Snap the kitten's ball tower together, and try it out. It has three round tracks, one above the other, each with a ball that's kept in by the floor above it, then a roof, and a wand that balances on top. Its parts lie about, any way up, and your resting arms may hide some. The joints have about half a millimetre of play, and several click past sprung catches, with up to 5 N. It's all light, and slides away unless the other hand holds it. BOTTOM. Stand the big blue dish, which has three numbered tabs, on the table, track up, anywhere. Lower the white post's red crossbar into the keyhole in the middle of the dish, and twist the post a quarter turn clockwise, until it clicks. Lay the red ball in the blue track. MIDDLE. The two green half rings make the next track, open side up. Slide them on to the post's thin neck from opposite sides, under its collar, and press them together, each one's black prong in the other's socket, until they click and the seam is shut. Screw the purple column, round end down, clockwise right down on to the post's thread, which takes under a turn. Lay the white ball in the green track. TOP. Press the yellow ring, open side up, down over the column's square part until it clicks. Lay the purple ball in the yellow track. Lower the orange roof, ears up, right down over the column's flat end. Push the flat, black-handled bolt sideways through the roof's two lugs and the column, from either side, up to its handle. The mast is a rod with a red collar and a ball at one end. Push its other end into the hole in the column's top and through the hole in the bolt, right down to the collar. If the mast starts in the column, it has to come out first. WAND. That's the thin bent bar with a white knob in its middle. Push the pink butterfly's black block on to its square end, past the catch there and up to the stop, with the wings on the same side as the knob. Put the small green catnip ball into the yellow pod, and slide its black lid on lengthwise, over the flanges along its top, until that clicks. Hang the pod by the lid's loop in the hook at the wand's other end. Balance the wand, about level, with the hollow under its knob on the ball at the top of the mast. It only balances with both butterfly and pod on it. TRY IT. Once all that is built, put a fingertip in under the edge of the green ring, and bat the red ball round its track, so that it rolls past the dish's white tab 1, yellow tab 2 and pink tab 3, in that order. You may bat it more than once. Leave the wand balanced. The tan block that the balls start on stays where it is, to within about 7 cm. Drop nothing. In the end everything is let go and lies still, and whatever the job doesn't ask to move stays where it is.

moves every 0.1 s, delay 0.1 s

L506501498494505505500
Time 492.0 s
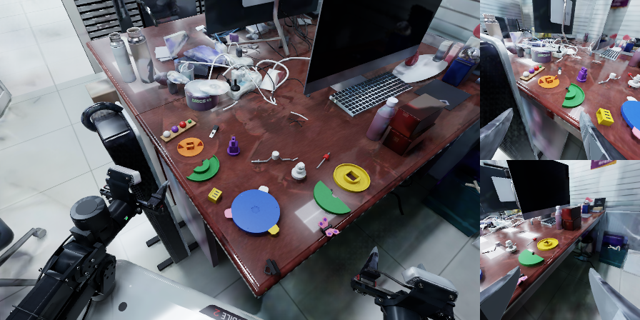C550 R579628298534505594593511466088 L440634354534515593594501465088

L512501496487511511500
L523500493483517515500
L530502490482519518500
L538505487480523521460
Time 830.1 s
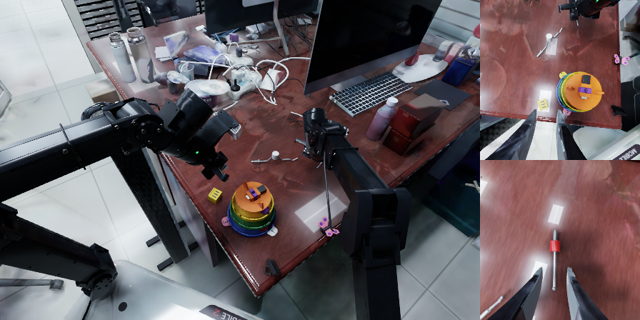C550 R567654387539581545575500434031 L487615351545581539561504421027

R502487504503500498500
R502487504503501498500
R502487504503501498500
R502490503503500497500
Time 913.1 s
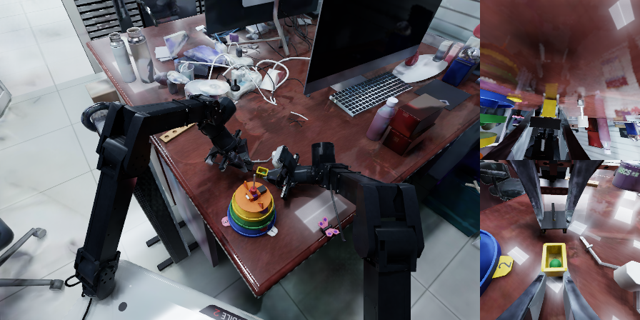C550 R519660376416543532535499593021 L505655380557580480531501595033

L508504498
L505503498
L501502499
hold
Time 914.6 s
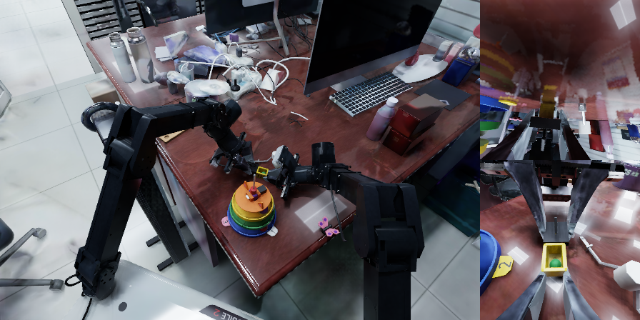C550 R519660376416544532536499593021 L508657380556580480531502595033

L513498493498501497490
L515497492499501496490
L516496491499502497490
R497501500 L517496490499502497490
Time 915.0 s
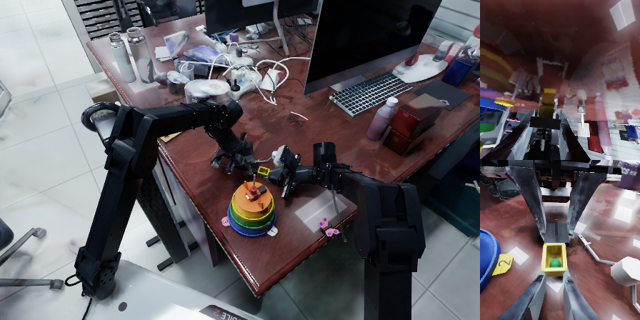C550 R521660376416544533536500593021 L509658380556580480530502595033

R496501500 L516496490499503497490
R494500500 L518496489498503496490
R494500500 L520496487498503496490
R493500499 L519496487498503496490
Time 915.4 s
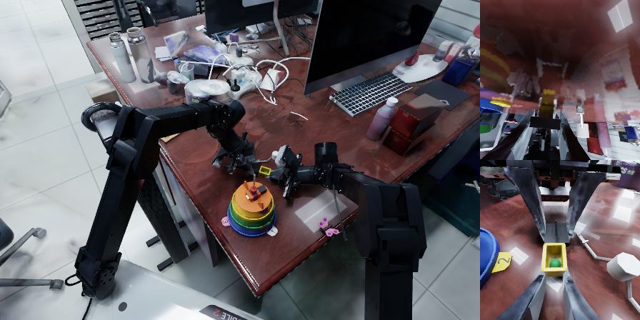C550 R522660376417544533537500593021 L510658380555582482529502596033

R492501499 L521496486498504495490
R491500499 L523496485497504494490
R490500499 L523496485497504493490
R490500498 L524495483497504493490
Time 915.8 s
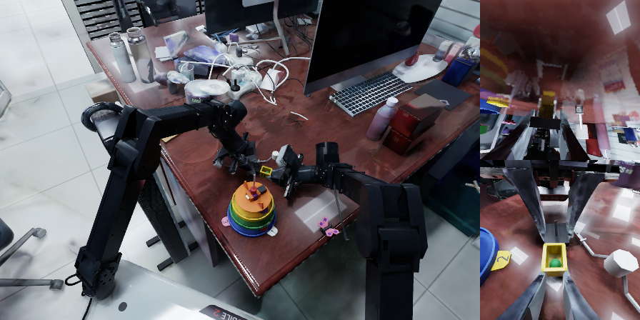C550 R523660376417544534538500593021 L511658380554582482528502596033

R489500498 L527495482498505492490
R488500498501497500490 L526495482497505492490
R487500498501497501490 L528495481497505492490
R486500497501497501490 L529494479497506492490
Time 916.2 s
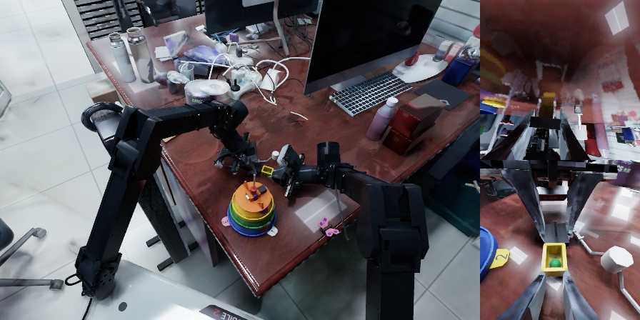C550 R524660377418545535539500592021 L512658381554582483526502596033

R486500497501496501490 L530494479497506491490
R485500497501496501490 L531493478496506491490
R483500497501496501490 L533493477496507490490
R482500497501496501490 L532493477496507490490
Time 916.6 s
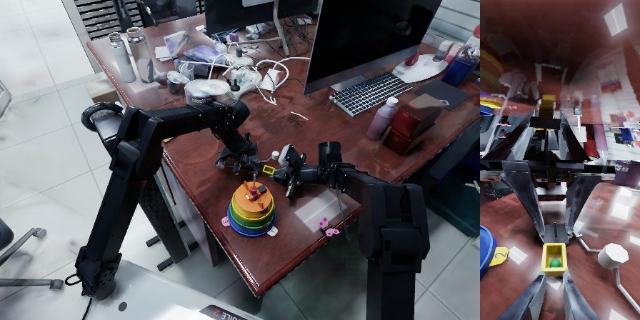C550 R525660377418545535539500592021 L513659381554583484525502597033

R481500496501496501490 L500500500500500500490
R481500496501496501490 L500500500
R481500496501496502490 L503500498
R484500495500496502490 L506498496
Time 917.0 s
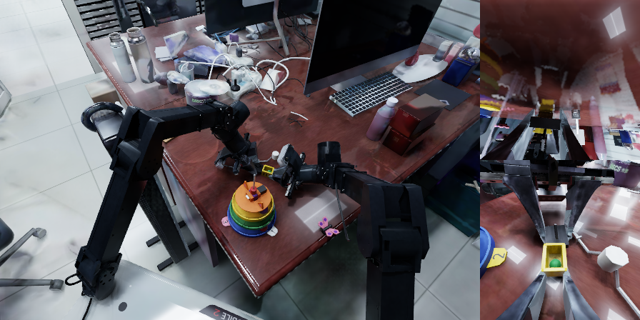C550 R524660377418545536539497592021 L512660382553584485524502597033

R485500495499496502490 L507498495499502497490
R485500495499496502490 L507498495499502497490
R485501494499496502490 L507498495499502497490
R485500495499496503490 L507498495499502497490
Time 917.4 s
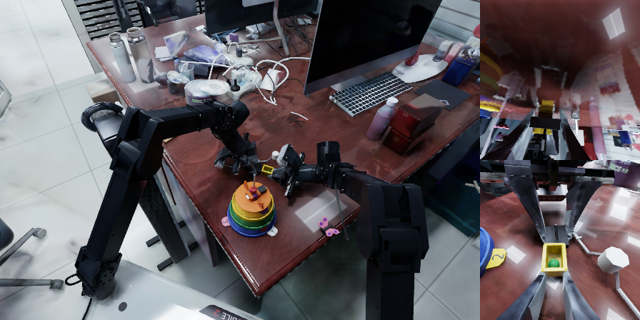C550 R524660377419545536539498592021 L512660382553584485524502597033

R485500495500496502490 L507498495499502497490
R485500494500496502490 L504494495499505495490
R485500495499496503490 L502490495498508493490
R485501495499496502490 L500487495497511492490
R485500495499496502490 L497485496496511492490
